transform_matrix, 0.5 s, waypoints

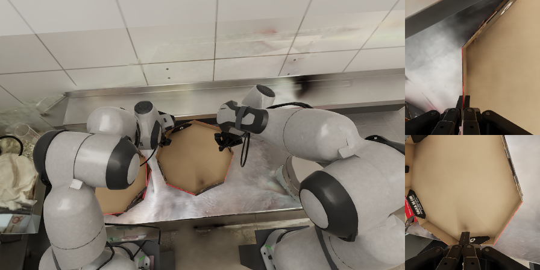R 408 -103 243, -17 37 -91, -7 -93 -36, 1. L 508 176 96, -2 -3 -100, -44 -90 3, 4. Camera 28 1 1213, 42 -3 -91, -8 -100 -1
right matrix: 0.983 -0.066 -0.171 0.408 0.002 -0.929 0.370 -0.103 -0.184 -0.364 -0.913 0.243; gripper: 0.001
left matrix: 0.897 -0.441 -0.017 0.508 -0.441 -0.897 -0.030 0.176 -0.002 0.034 -0.999 0.096; gripper: 0.004

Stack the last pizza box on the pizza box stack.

right matrix: 0.983 -0.064 -0.171 0.408 0.004 -0.929 0.370 -0.103 -0.183 -0.365 -0.913 0.243; gripper: 0.000
left matrix: 0.899 -0.438 -0.022 0.481 -0.439 -0.898 -0.035 0.174 -0.004 0.041 -0.999 0.136; gripper: 0.000
